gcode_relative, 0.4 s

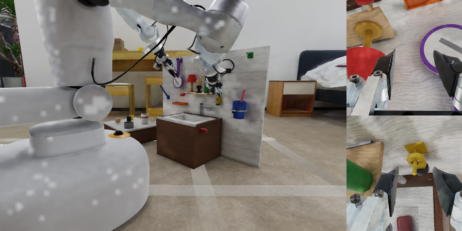R 629 -117 367, 69 33 -65, 12 -93 -34, 36. L 564 156 472, 62 -10 -78, 22 98 4, 42. Camera -212 -768 448, 62 76 -18, 77 -63 0

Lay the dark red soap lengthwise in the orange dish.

T1 G91 G1 X-10.7 Y-4.9 Z9.5 A0.0 B-0.1 C0.0 S37.1
T2 G91 G1 X-13.0 Y-19.2 Z-35.8 A0.9 B0.8 C-7.7 S48.4
